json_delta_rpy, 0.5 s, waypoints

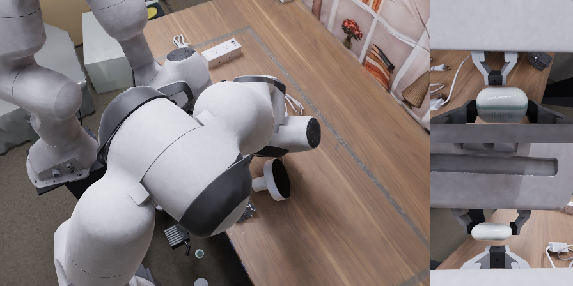R 438 12 119, -34 62 -71, 86 51 3, 0. L 409 44 117, 21 -36 -91, -87 -50 0, 60. Camera 140 -449 1004, 23 46 -86, 89 -46 0

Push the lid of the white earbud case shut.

{"right": {"position": {"x": -8.8, "y": -1.6, "z": 7.5}, "rotation": {"roll": -0.8, "pitch": 1.1, "yaw": -0.2}}, "left": {"position": {"x": 1.0, "y": -0.7, "z": 0.8}, "rotation": {"roll": -0.3, "pitch": -0.1, "yaw": 0.4}, "grip": 0.70}}
